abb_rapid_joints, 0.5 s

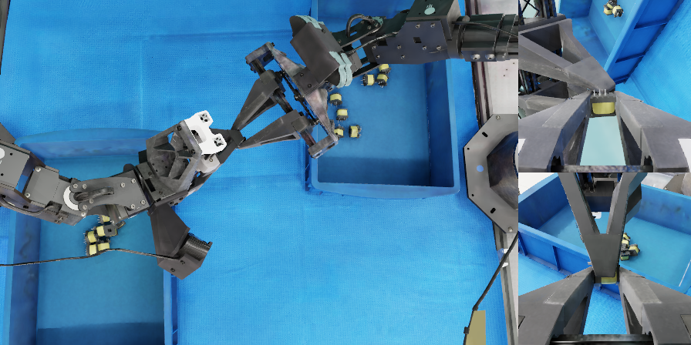R joints -21 6 32 102 53 -127, 7 8 219, -53 81 -25, 84 55 -1, 15. L joints -18 -3 31 75 42 -10, -3 21 221, 44 -74 -50, -25 43 -86, 14. Camera -163 9 802, 21 -4 -98, 0 -100 4
T_ROB_R: MoveAbsJ [-20.9,6.5,31.7,101.6,53.2,-126.5], vmax, fine, tool0;
T_ROB_R: g_MoveTo 14.7;
T_ROB_L: MoveAbsJ [-18.2,-3.2,31.5,74.8,41.8,-9.6], vmax, fine, tool0;
T_ROB_L: g_MoveTo 14.1;

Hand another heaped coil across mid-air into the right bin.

T_ROB_R: MoveAbsJ [-20.9,6.5,31.6,101.5,53.3,-126.5], vmax, fine, tool0;
T_ROB_R: g_MoveTo 0.0;
T_ROB_L: MoveAbsJ [-18.2,-3.2,31.5,74.8,41.8,-9.5], vmax, fine, tool0;
T_ROB_L: g_MoveTo 30.3;
